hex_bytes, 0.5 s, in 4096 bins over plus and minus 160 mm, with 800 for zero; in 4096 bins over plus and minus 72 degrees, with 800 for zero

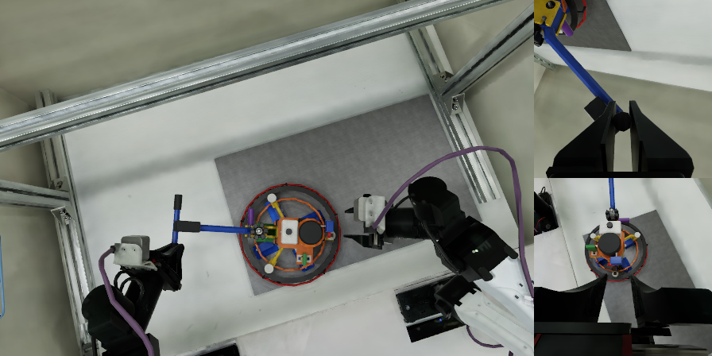R 173 767 50, -85 53 5, 7 1 100, 46. L -189 760 0, 20 47 86, -95 29 6, 16. Camera 956, 0 98 19, 100 0 0

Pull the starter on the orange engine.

7FD8048077FF7FD80476A800800800800800800FED
